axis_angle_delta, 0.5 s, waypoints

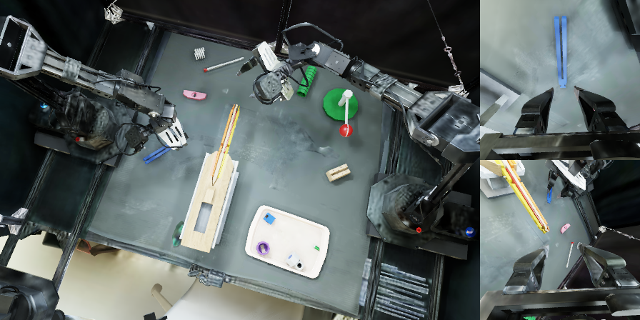R 195 50 178, -21 71 -67, 47 67 57, 61. L 45 227 41, -1 1 -100, 67 74 0, 43. Camera -204 -40 936, 24 7 -97, 26 -97 0

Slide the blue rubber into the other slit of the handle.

right position: 0.4 -0.1 -0.5; rotation: -0.45 0.65 -0.62 0.7; gripper: 6.2
left position: -0.8 0.4 -1.5; rotation: -0.21 -0.01 0.98 0.4; gripper: 4.2
